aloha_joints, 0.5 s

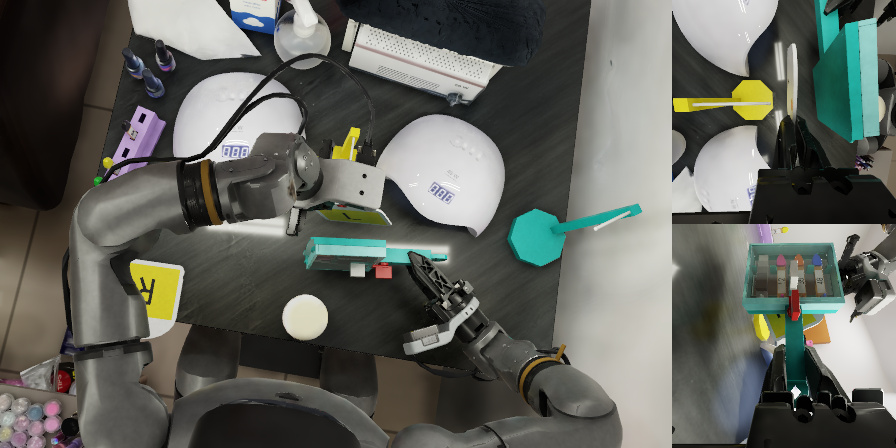R joints -44 -73 107 7 -31 -13 -70, 231 -150 88, 64 77 -7, 13 -2 99, 18. L joints -90 35 -71 2 -44 65 -51, 280 -18 129, -3 -38 -92, -100 -1 4, 3. Camera 146 30 859, 15 -9 -99, 17 -98 11
[-1.563, 0.612, -1.231, 0.030, -0.770, 1.140, -0.883, 0.03, -0.761, -1.275, 1.864, 0.114, -0.535, -0.223, -1.216, 0.22]

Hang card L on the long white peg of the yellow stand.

[-1.605, 0.563, -1.249, 0.069, -0.746, 1.166, -0.873, 0.00, -0.761, -1.275, 1.864, 0.114, -0.535, -0.223, -1.216, 0.00]
